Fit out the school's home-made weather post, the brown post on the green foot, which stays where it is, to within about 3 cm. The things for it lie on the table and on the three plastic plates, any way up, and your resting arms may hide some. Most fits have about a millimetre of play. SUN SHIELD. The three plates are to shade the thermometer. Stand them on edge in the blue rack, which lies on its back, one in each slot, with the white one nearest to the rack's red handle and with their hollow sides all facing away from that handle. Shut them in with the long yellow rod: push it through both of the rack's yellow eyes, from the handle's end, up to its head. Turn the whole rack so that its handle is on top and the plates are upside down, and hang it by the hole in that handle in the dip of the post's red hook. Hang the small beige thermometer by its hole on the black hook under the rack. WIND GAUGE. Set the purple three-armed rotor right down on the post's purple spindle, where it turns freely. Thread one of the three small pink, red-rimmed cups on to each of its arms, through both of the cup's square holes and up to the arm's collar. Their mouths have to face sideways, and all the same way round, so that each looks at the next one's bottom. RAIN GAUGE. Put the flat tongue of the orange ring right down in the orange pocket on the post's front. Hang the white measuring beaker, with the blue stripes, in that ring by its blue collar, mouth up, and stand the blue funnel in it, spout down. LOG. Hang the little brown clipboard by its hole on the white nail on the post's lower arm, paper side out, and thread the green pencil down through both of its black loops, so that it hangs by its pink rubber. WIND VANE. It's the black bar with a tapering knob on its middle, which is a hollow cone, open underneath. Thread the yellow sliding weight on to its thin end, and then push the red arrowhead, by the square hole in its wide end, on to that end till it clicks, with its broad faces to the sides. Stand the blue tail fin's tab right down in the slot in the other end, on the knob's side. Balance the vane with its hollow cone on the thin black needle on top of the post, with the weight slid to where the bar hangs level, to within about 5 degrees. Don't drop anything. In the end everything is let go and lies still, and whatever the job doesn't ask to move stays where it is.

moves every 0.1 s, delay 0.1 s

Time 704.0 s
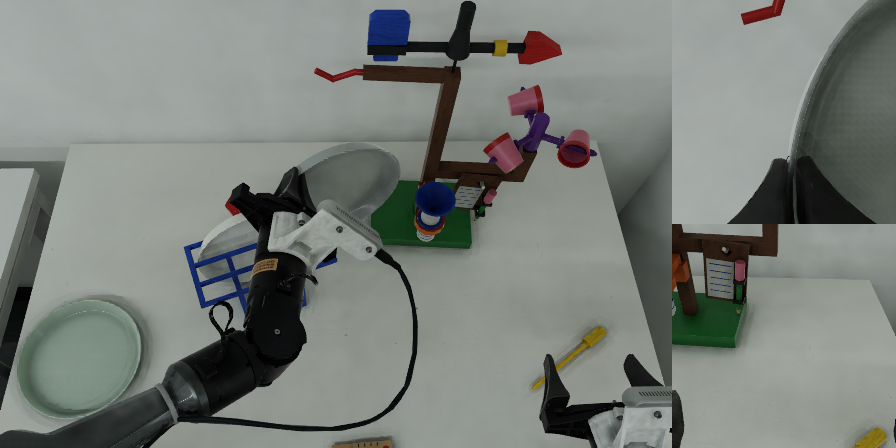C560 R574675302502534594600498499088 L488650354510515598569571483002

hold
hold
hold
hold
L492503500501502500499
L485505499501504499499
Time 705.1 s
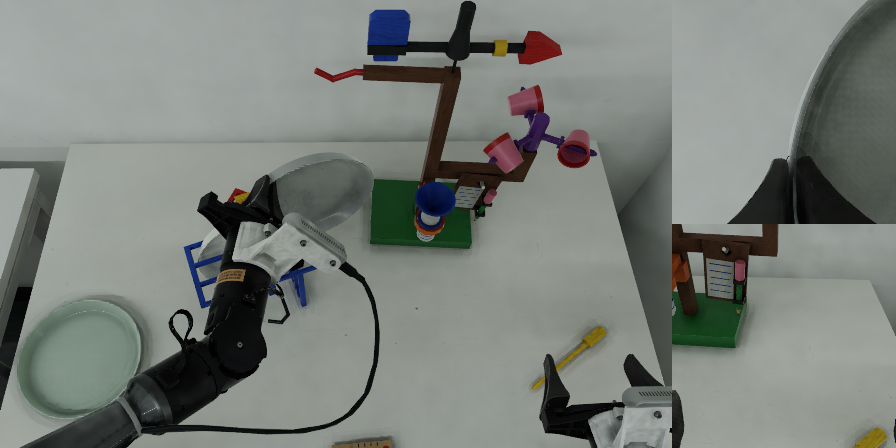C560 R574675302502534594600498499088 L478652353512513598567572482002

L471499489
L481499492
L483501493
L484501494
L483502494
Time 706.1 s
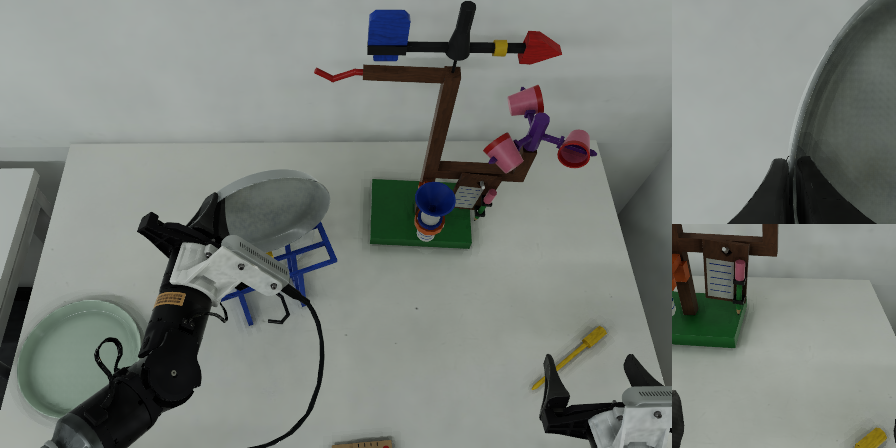C560 R574675302502534594600498499088 L464652347514512598567572482002

L491504499
L490504498
L492503499
L495502500
L497501501
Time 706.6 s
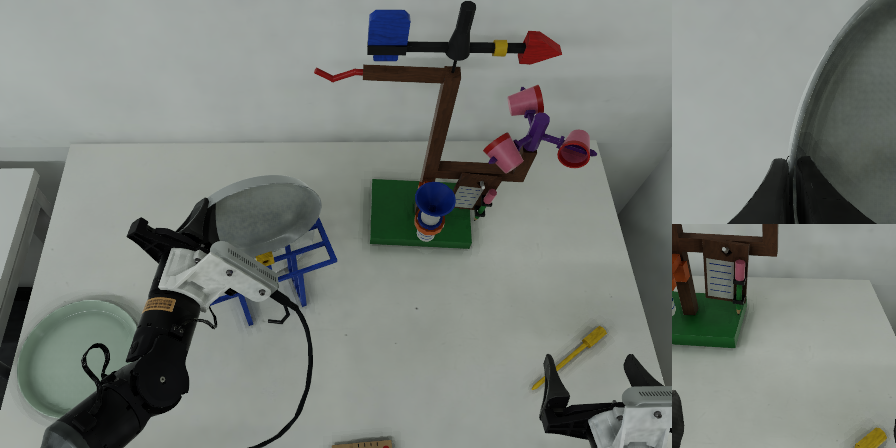C560 R574675302502534594600498499088 L461654346515512598567572481002

L497501502
L497501502
L497501501
L497500501
L497501501
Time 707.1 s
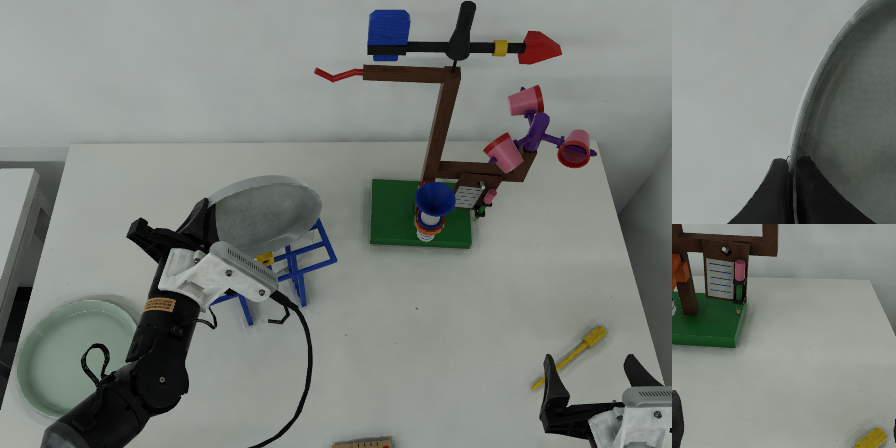C560 R574675302502534594600498499088 L461654346515512598567572481002

L498500501
L498500501
hold
hold
hold
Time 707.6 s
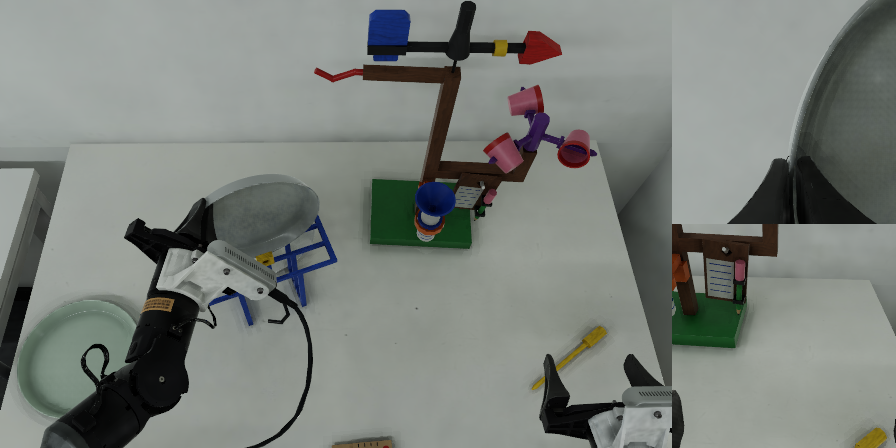C560 R574675302502534594600498499088 L460654346513512598568571482002

hold
L500499501504501500499
L499499501509503500499
L499499500508502500499
L501500499505502500499
hold
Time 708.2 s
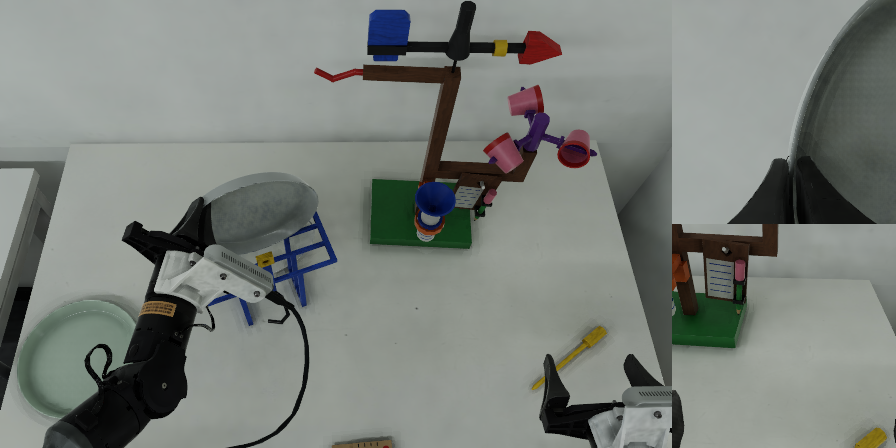C560 R574675302502534594600498499088 L460654347515506599569571485002

hold
hold
hold
hold
hold
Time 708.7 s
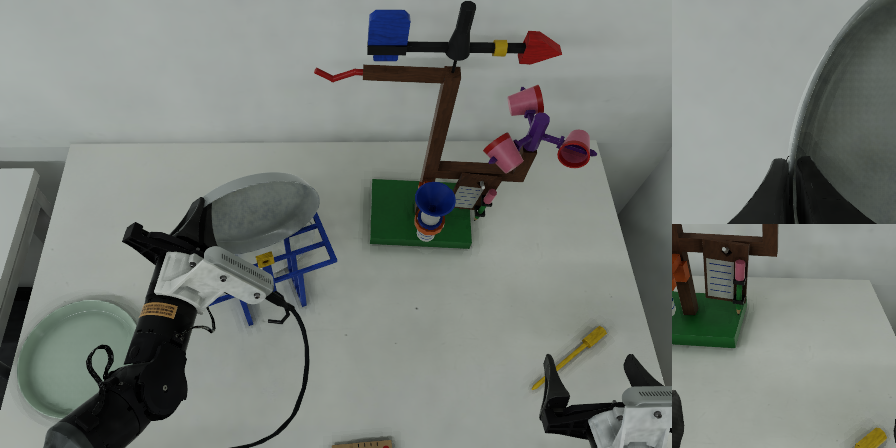C560 R574675302502534594600498499088 L460654347515505599569571486002

hold
hold
L501499498498498500499
L502499495495496500499
L502498495495496500499
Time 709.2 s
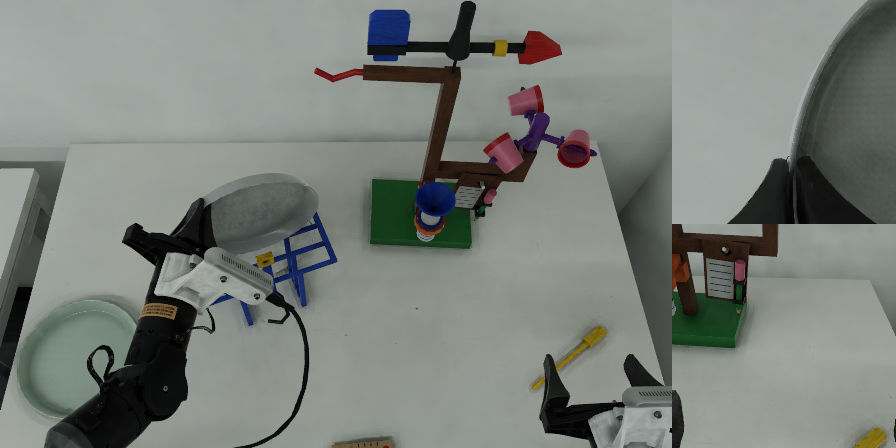C560 R574675302502534594600498499088 L460654346514506599568572486002

L501496497497497499499
L501494498
L502494498
L503494498
L504494499
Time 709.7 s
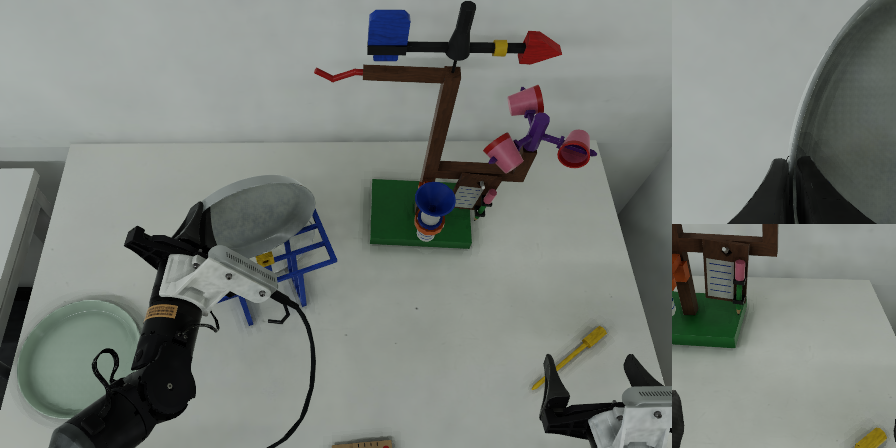C560 R574675302502534594600498499088 L459655346509510599569572486002

L503495499
L503498499
L503500499
L502501499
hold
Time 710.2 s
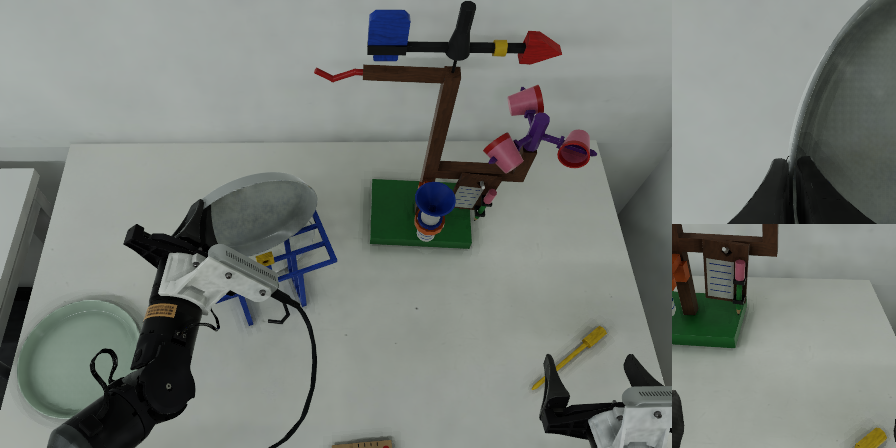C560 R574675302502534594600498499088 L460653345510509599569571487002

hold
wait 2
L500503500
L500506499500499501499
L501509499499499502499
L500512499499498503499
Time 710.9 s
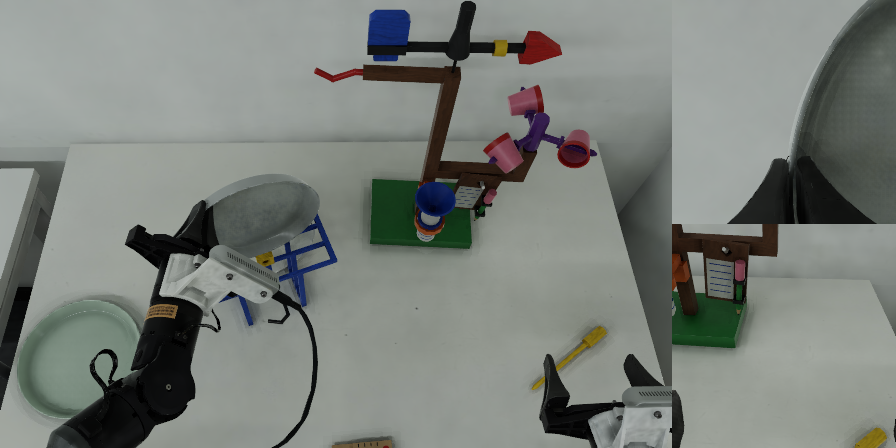C560 R574675302502534594600498499088 L461653345511509599569571486002

L498515499499497503499
L498514500499497503499
L498513500
L499511501500499501499
L499511501
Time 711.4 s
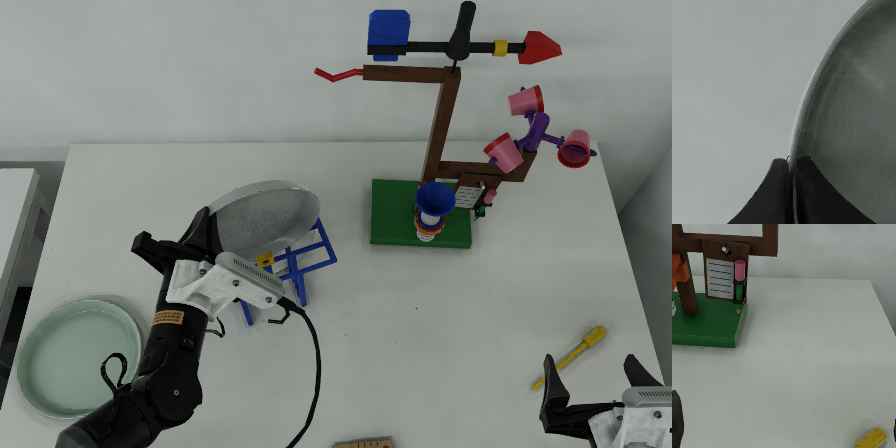C560 R574675302502534594600498499088 L461656344510510599568572487002

L499511501
L499511501
L499512501
L499511501
L499511501
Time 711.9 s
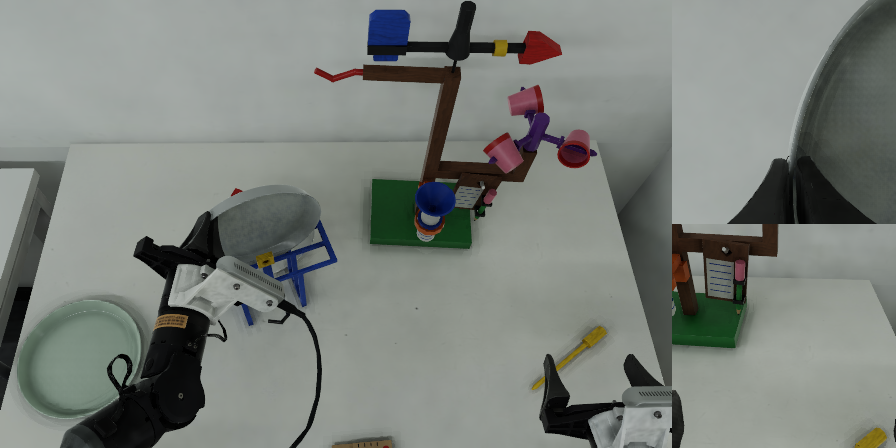C560 R574675302502534594600498499088 L461659344509510599569571486002

L499512500
L498512500
L499513500
L499513500
L499512500
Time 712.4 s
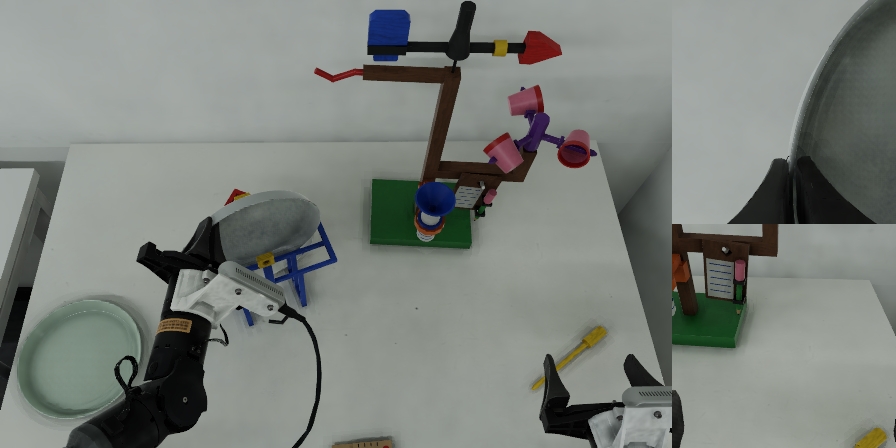C560 R574675302502534594600498499088 L461662344509510599569572486002

L499511500
L499511500
L498511500
L498511500
L498511500
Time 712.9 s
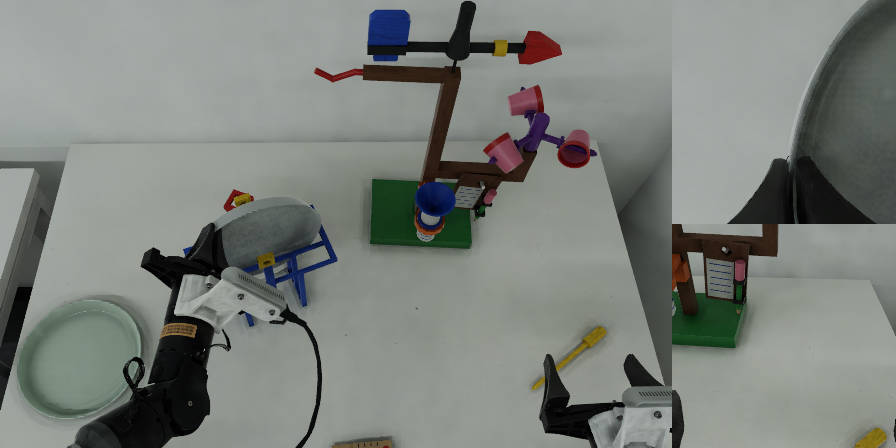C560 R574675302502534594600498499088 L461665344510511599568572486002

L498510500
L498510500
L498510499
L497509499
L497509499
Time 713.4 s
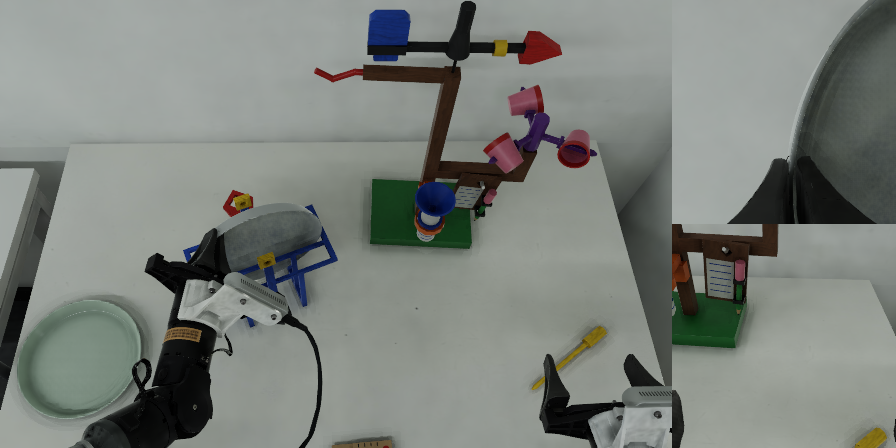C560 R574675302502534594600498499088 L461669344510511599568572485002

L497510500
L497509500
L497509500
L497509499502500501499
L497509499
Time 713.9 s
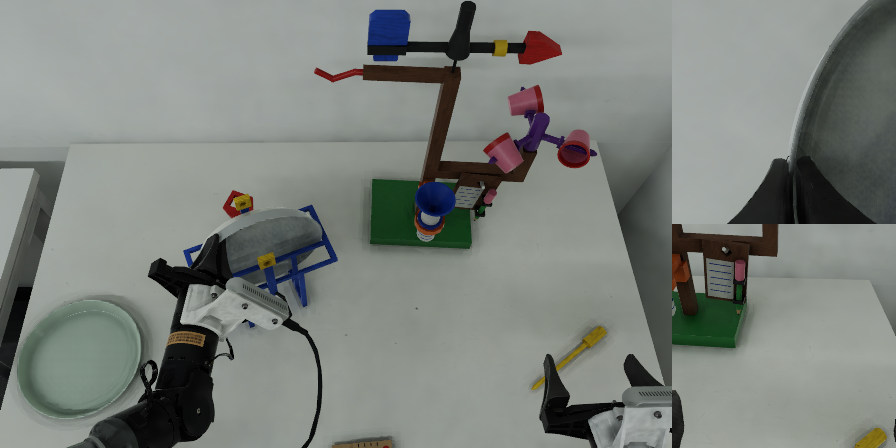C560 R574675302502534594600498499088 L461672344510511599568572485002

L496509499
L496510499
L495510499
L495510500
L495510500
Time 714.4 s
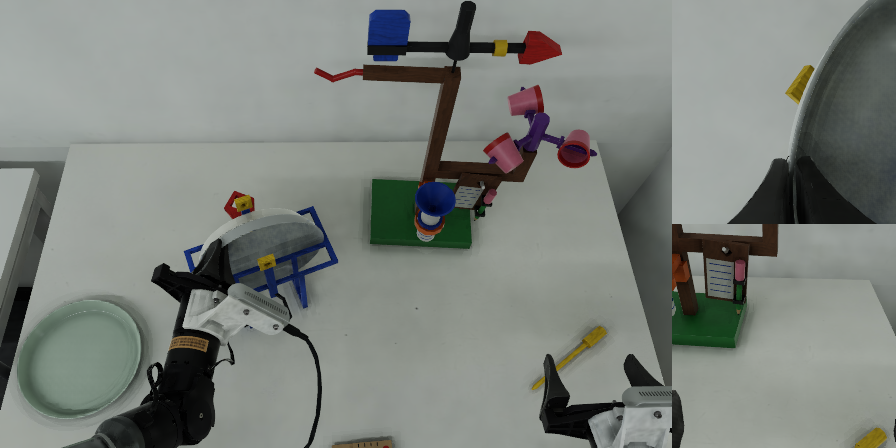C560 R574675302502534594600498499088 L462675344511511599568572485002

L495509499
L495509499
L495509499
L495507499
L495506499
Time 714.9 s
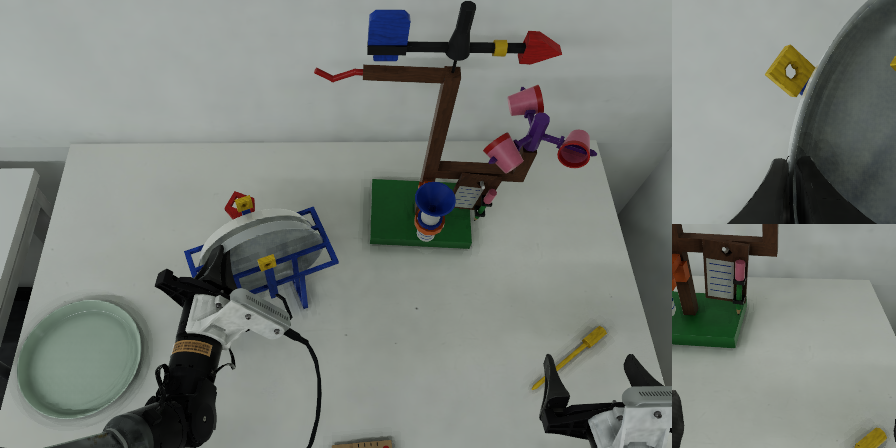C560 R574675302502534594600498499088 L462680344511512599567572484002

L495506499
L495506499
L495506499
L495506499503499499499
L495505498503499499499
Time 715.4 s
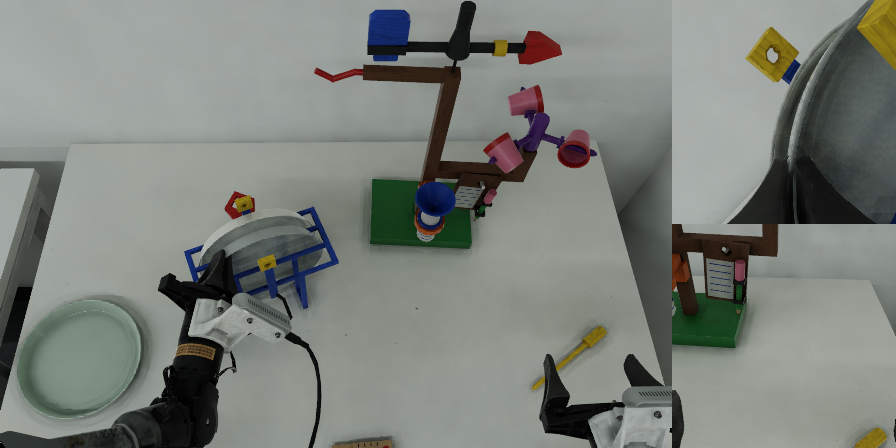C560 R574675302502534594600498499088 L462683344511512599567572484002

L494505498503498499499
L494506498
L494506498
L500500500500500500499
L500500500
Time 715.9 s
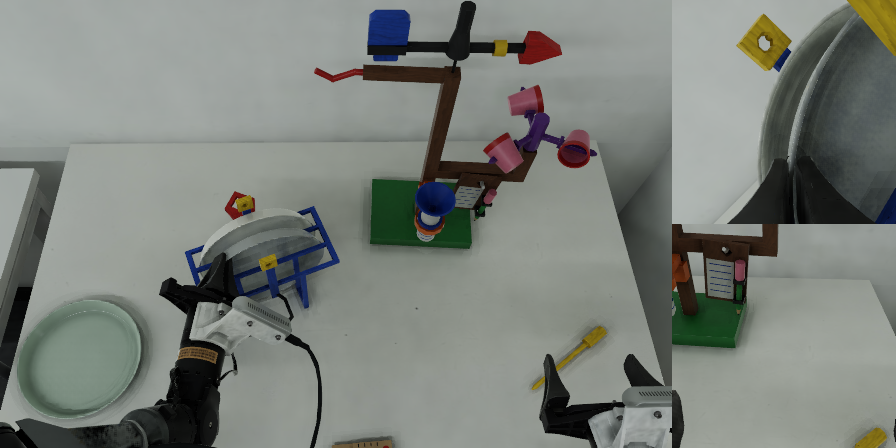C560 R574675302502534594600498499088 L462685344510511599569571485002

hold
L499501499
L498501499
L498501499500500500514
L498501499500500500512
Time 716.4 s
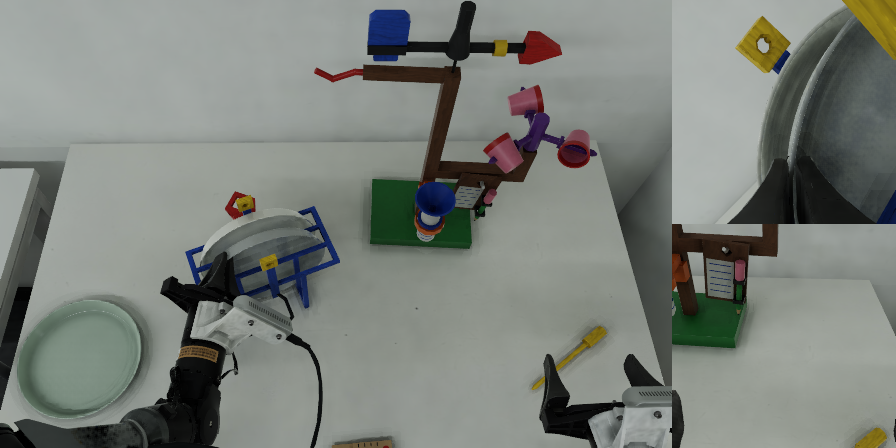C560 R574675302502534594600498499088 L462685344511512599568571484004

L498501499500499500508
L497500499
L496499500
L496500500
L495500492
L494501485
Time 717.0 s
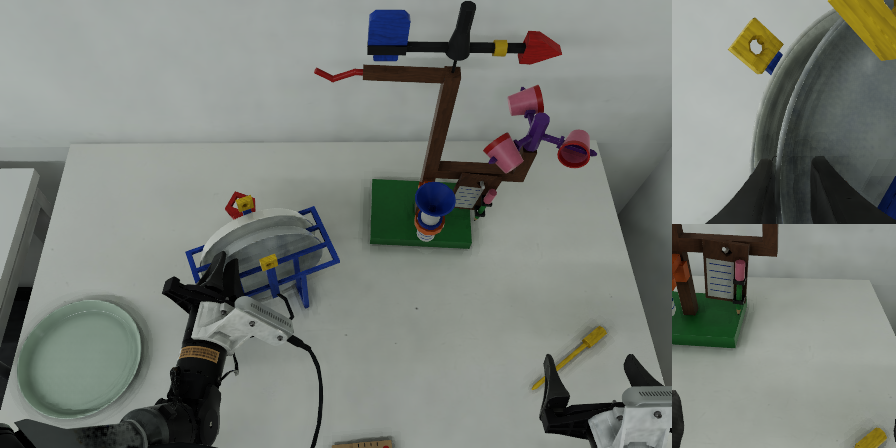C560 R574675302502534594600498499088 L463685344512512599568572483013

L495501482
L495499484500499500500
L496497491
L498495493
L499494493
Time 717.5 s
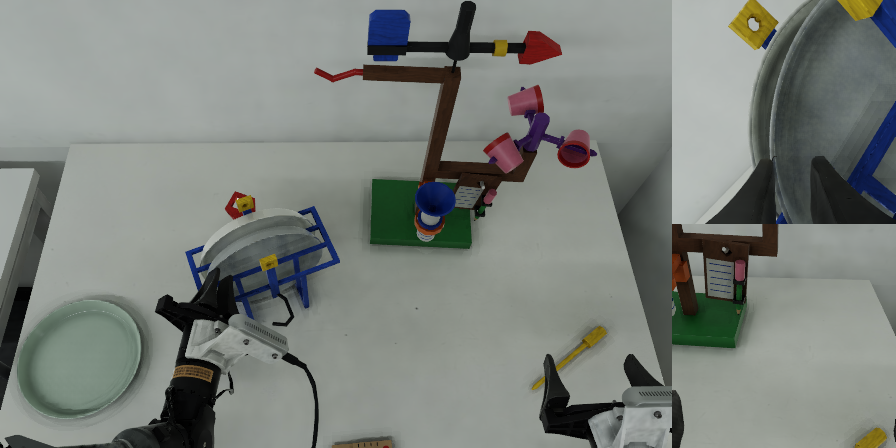C560 R574675302502534594600498499088 L461686338511514598568571482013

L499493492
L499494492503500500500
L499494492
L499494493503499500500
L498492496504499500500
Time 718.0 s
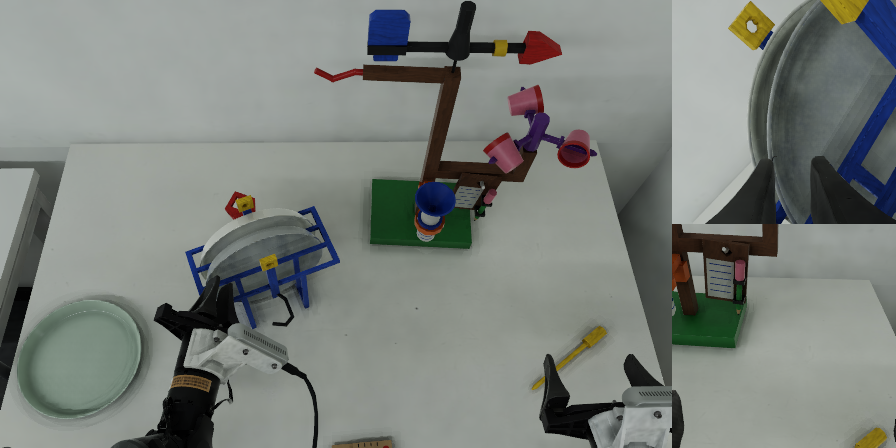C560 R574675302502534594600498499088 L461686335512515598568570481013

L497492499504498501500
L497492500504499501500
L498492501504499501500
L498492501504499501500
L498493501504499501500
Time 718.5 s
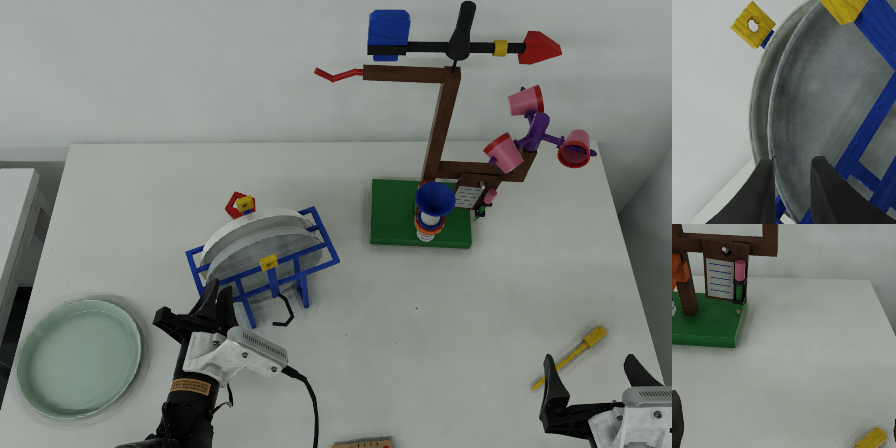C560 R574675302502534594600498499088 L461686334512515598569570481013

L498493501504499501500
L498493501504499500500
L498492501504499500500
L498493501504499500500
L498493501504499500500
L498492501504499500500
L498492501504499500500
L498492501504499500500
L498492501504499500500
L498492501504499500500
L498492501504499500500
L498492501504499500500
L498492501504499500500
L498492501504499500500
L498492501504499500500
L498492501504499499500
L498492501504499499500
L498492501504499499500
L498492501504499499500
L492493500502498497500
L486493499500497496500
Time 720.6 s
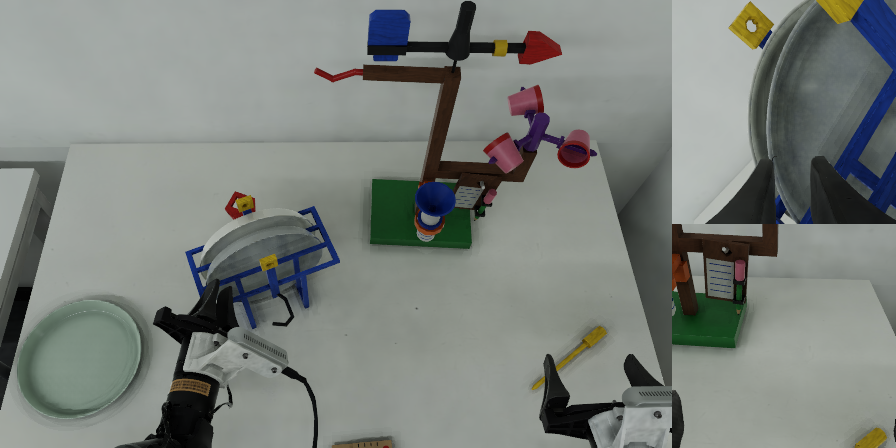C560 R574675302502534594600498499088 L461686334512515598568571481013

L483492498499496494500
L484494496497497493500
L482499494494498493500
L480505492491498492500
L475513491486498492500
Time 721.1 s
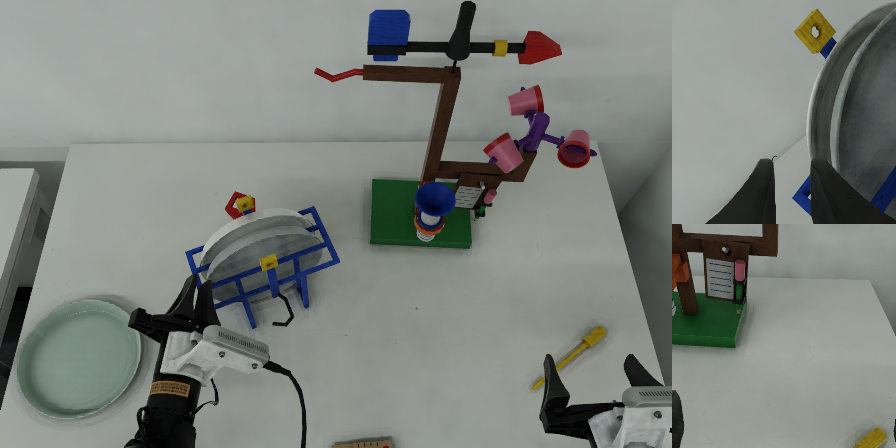C560 R574675302502534594600498499088 L454678333508508599574566489013

L473521489482498492500
L470530489478497493505
L470536489477497494505
L485535492479501496500
L486536493478500495505
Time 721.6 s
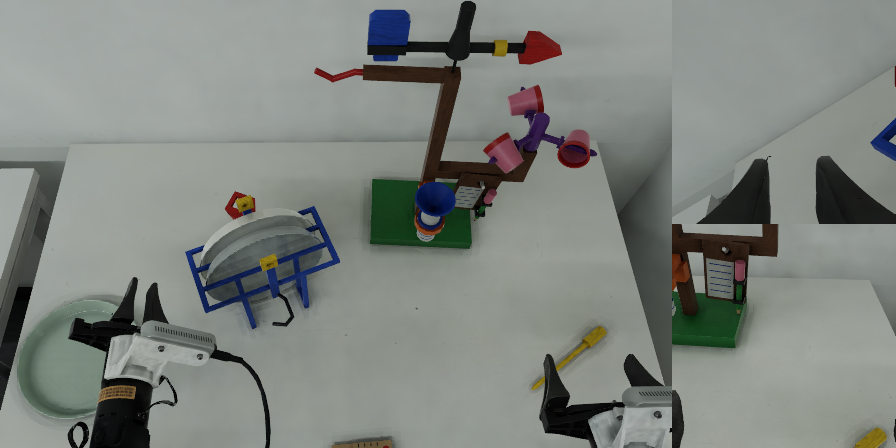C560 R574675302502534594600498499088 L436676330495514599582557496018

L483535494477499493505
L478539493475496490506
L478541491475496488500
L493535493479500489500
L495536492479500488500
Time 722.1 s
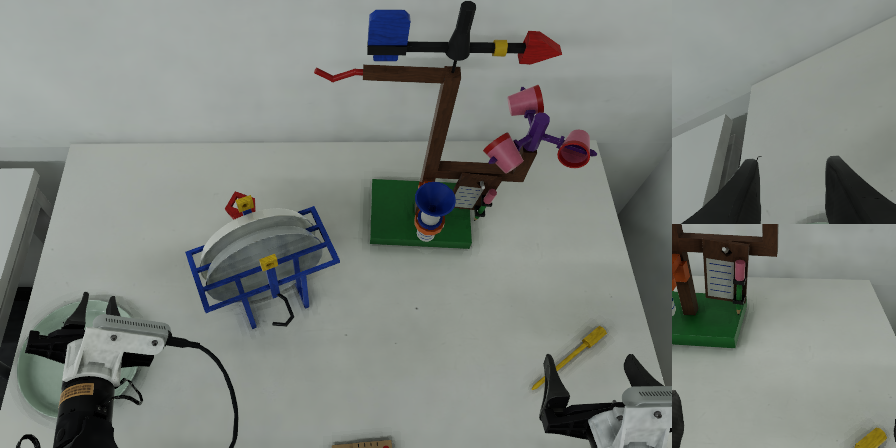C560 R574675302502534594600498499088 L420683328481530593587550502025

L493538491478499486500
L497535492480501487500
L497536490479500484508
L493539488478498482508
L487541484477495479507
